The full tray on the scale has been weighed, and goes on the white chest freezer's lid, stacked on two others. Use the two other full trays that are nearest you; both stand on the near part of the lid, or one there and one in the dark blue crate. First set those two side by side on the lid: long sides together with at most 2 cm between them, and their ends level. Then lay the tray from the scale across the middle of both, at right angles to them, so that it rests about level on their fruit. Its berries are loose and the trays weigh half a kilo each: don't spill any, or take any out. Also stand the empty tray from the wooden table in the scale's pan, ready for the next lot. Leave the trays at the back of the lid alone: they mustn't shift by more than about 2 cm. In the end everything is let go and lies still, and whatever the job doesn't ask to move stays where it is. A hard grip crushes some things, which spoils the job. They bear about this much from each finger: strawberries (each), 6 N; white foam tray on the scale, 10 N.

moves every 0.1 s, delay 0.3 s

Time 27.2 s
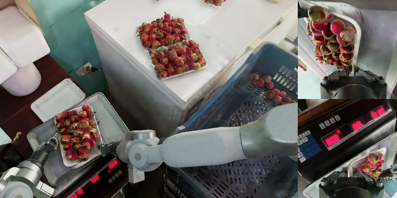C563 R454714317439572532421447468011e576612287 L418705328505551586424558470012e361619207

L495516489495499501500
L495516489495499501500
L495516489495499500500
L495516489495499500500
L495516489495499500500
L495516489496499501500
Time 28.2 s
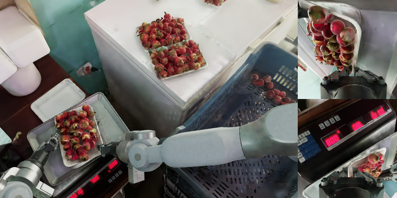C563 R454714317439572532421447468011e576612287 L418706327505551586424558470012e362620206

L495516489495499501500
L495515489496499500500
L495515489496499500500
L495516489495499501500
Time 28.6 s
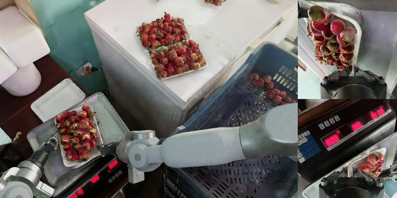C563 R454714317439572532421447468011e576612287 L418706327505551586424558470012e362620206

L495515490495499501500
L495515489496499500500
L495515489496499500500
L495515490495499501500
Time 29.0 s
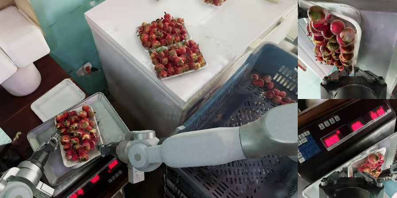C563 R454714317439572532421447468011e576612287 L418706327505551586424558470012e362620206

L495515490495499501500
L495515489496499500500
L495515489496499500500
L495515490496499500500
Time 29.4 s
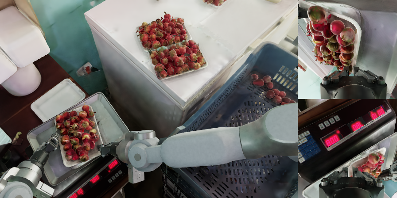C563 R454714317439572532421447468011e576612287 L418706327505551586424558470012e362620206

L495515490495499501500
L495515490495499501500
L495515490496499500500
L495515489496499500500
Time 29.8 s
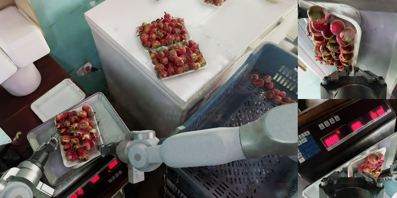C563 R454714317439572532421447468011e576612287 L418706327505551586425558470012e362620206

L495515489496499500500
L495515490495499501500
L495515490495499501500
R500500500501500500505 L495513490496499500500
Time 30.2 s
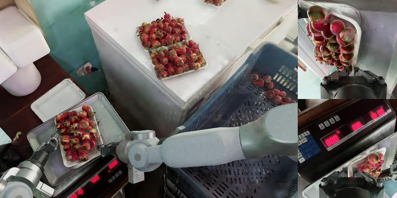C563 R454714317439572532421447468011e576612287 L418706327505551586424558470012e362620206

R500499500501500500505 L496512491496499500500
L497508492497499500500
R501500501 L498504494497499501500e503505489
R503497500 L498499495e504506486
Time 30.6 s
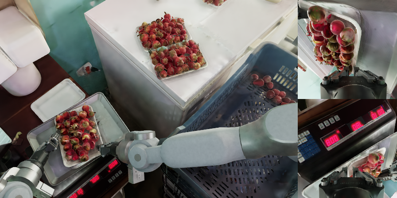C563 R453714317438572532422447467014e576612287 L418706327505551586424558470012e362620205

R505495499 L499494497499500500500
R508491498 L499490496
R510488497 L500488494
R511485498500501500500 L499490489499501500500
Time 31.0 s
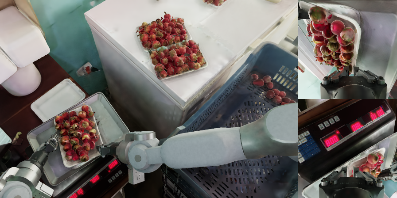C563 R454714316438572532422447467016e577611287 L418705326504553584424557468012e362621202

R512484499 L497494484
R512484502500502500500 L496497482499502500500
R513485504500503500500 L497499482
R509488504501503501500 L496499487499501500500
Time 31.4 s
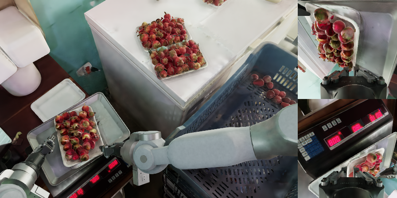C563 R458709315439572532421448468016e581608286 L417702323505554584424556468012e364620195

R506492503 L498499491
R503496501 L499499497
R501498502 L500500498
hold
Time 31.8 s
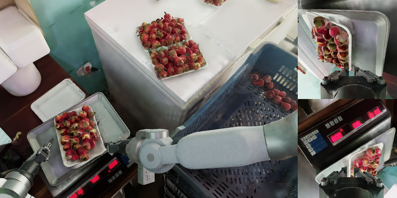C563 R463705316440572535420447470016e585605285 L415701317507555583423556469012e366618187

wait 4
R498501501 L501502504
R496504501 L501505507
R493509502500501499500 L501509514500501500500
R490513502 L499512518
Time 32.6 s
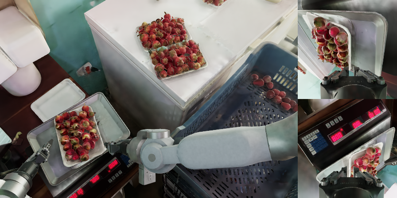C563 R463704316440572535420447471016e585604285 L415701316507555583423556469012e366617187

R490513503 L499512519
R492513504 L499512517
R493512505 L499512516
R493512504 L498511515
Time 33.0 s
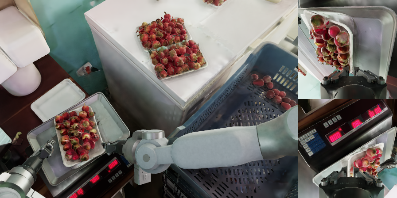C563 R460707317440572535420448471016e582607286 L417704322509555583423556471012e364619195

R494511504 L498509513
R494511503 L499507511
R496509502 L500504509
R497507501 L499503507
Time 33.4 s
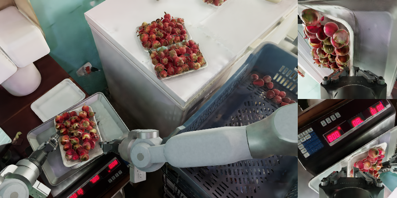C563 R457711319440572536420448471016e578610287 L418709327509555583423556470012e362621205

R499505501 L499501505
R500503500 L499499503
R501502499 L499499502
R501502499 L499499501
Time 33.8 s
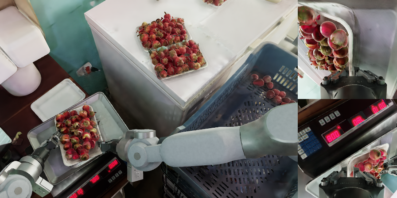C563 R455713320441572536420448471016e576612287 L418711330508556583423556470012e361621210

R501502499 L499499502
R501502499 L498499502
R500502499 L499499501
hold
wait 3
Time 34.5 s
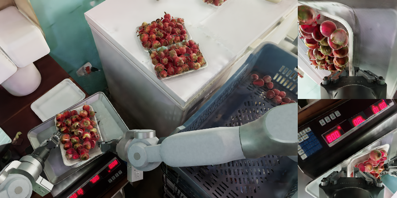C563 R455714320441572536420448471016e576612287 L418711330508555583423556470012e361621210

R500500500500500500490 L499500501500500500493
R500500500500500500490 L499500500500500500493
R500500500500500500495
hold
hold
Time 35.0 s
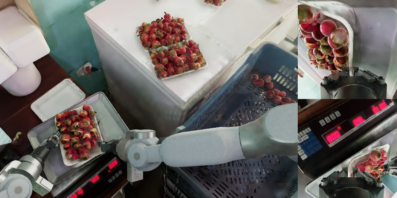C563 R455714320441572536420448471009e576612287 L418710331508555583423556470007e361621210

hold
R500498500 L500499499
R500495500 L500496499
R500489500 L500490500
R500484501 L500484501
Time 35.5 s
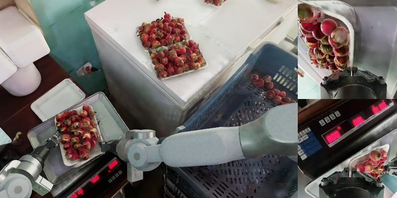C563 R455714320441572535420448471005e576612287 L418710331508555583423556470004e361621210

R500481502 L500481503
R501481502 L501481503
R501486502 L501485503
R500489502 L500488503
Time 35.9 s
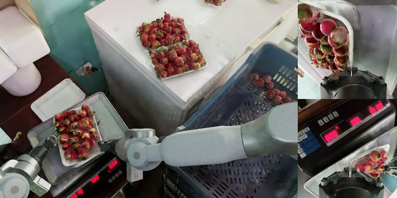C563 R455711319441572535420448471005e576610287 L418707330508556582423556470004e362621206

R500494501 L500493502
R500496502e504502499 L500495502
R501497502e504503499 L500496502
R500498501 L500497502
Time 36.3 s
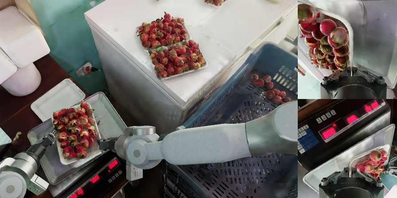C563 R455706319440572535420448471005e577607287 L418703330508556582423556470004e362621203

R501498502 L500497502
R501498502 L500497502
R500498501 L500498502
L500498502
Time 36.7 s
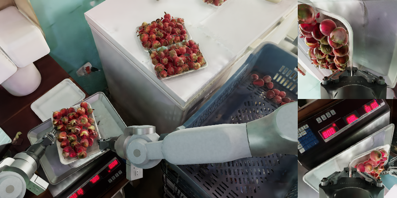C563 R455706320441572535420448471005e578608287 L418703330508556583423556470004e362621203

L500498501
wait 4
R501497501 L501496502
R502493503499500501500 L502493503
R505488505 L505487505
R507484506 L507483507
R510479510 L510478511
